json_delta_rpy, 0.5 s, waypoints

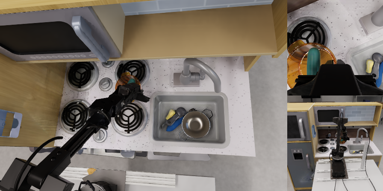R 330 -103 139, 42 -14 -90, -39 -92 -4, 6. Camera 153 -249 767, 25 19 -95, 6 -98 -18

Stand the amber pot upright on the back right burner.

{"arm": {"position": {"x": 75.9, "y": 5.9, "z": -14.0}, "rotation": {"roll": 0.0, "pitch": 0.7, "yaw": 2.5}, "grip": 0.00}}
